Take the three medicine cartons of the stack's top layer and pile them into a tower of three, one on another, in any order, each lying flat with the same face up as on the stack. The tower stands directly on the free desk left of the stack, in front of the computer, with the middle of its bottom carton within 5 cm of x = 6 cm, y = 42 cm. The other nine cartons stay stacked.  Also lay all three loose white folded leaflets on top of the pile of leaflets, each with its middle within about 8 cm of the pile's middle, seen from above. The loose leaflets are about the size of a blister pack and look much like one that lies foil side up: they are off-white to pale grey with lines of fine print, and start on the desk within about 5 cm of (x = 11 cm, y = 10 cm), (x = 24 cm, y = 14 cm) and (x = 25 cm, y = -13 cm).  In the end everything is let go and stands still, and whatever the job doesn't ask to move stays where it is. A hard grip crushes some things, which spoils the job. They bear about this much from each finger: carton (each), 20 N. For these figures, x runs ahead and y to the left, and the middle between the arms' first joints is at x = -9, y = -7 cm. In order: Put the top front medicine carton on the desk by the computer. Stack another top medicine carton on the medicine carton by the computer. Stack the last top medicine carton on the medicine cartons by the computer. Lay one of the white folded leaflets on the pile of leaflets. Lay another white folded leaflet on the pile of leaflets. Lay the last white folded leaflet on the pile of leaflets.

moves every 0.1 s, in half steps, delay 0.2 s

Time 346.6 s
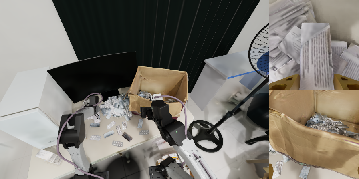C547 R523640345488551585599502512094 L406710386455576547573500568035

L483488504509492506500
L484488500507492506500
L484490499505492505500
L482490498505492505500
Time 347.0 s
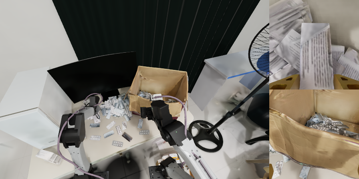C547 R523640345488551585599502512094 L406710387455575549573499569035

L482490498505492505500
L486490497505492505500
L491494496503494505500
L497496497
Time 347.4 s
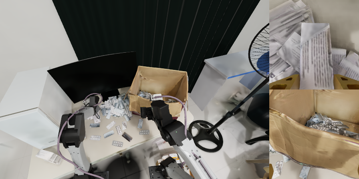C547 R523640345488551585599502512094 L404709387452573549571499571035

L498496498
hold
L502496500
L503494503
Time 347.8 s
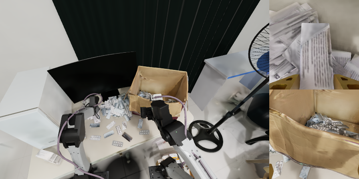C547 R523640345488551585599502512094 L403709387451573548570500572035

L503494503
L503494503
L502494502
L502494502
L502496502
L502494502
L502496500
L502496500
L502496500
L500496500
L500496500
L500496500
L500496500
L502496500
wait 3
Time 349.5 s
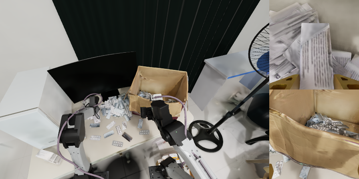C547 R523640345488551585599502512094 L403709387451572549570499572035

hold
hold
L500500500498502500517
L500500500500502500517
L502488500500502500510
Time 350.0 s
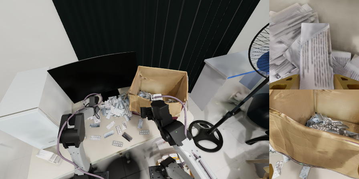C547 R523640345488551585599502512094 L403709387451572549570499572046

L502476498
L511448494495500497500
L520424492493500492500
L532406503495498487500
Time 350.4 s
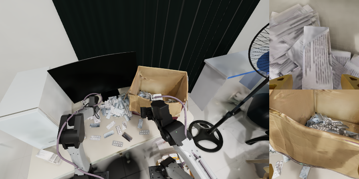C547 R523640345488551585599502512094 L403707383451575545570502572051

L547400510496496483500
L546422516498498483500
L539446519501498486500
L525470518505498489500
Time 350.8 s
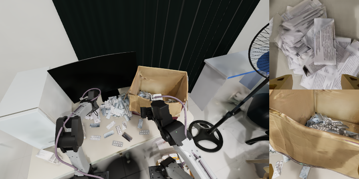C547 R523640345488551585599502512094 L408695380455582536569506572051

L517482518506498493500
L513490517503500495500
L511490515
L511490517
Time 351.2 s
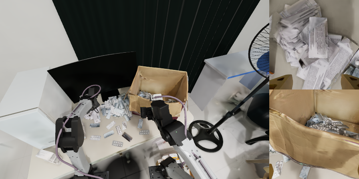C547 R523640345488551585599502512094 L409692380457583535568504573051

L511492517
L510496512
L505504507
L502510502
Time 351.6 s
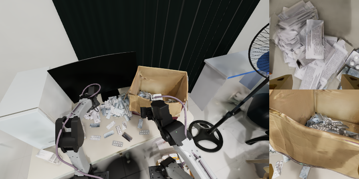C547 R523640345488551585599502512094 L411690382458583538568501573051

L500512502
L500512500
L500510498
L500506498
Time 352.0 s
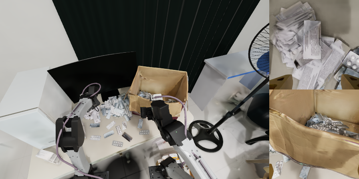C547 R523640345488551585599502512094 L411691382459583537568501573051

L500502500
hold
hold
hold
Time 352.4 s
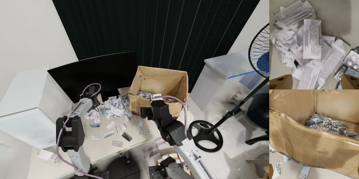C547 R523640345488551585599502512094 L411691382459583537568502573051

hold
hold
hold
hold
